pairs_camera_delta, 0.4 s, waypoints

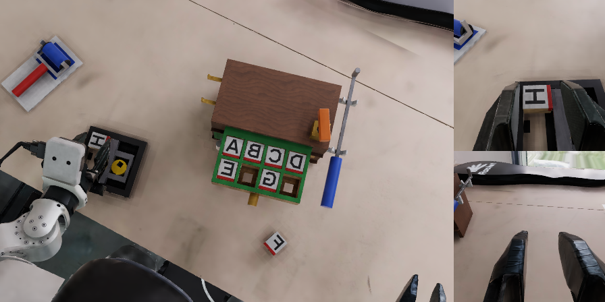R 252 177 671, 34 -86 38, 94 34 -7, 28. L -202 -13 803, 26 -72 64, 96 29 -6, 33. Camera 832, 0 -19 -98

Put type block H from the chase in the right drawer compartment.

R: position x=+0 y=+0 z=+0 grip=+1 | L: position x=+1 y=+3 z=+0 rotation rx=-0.7 ry=-0.2 rz=+0.4 grip=-1
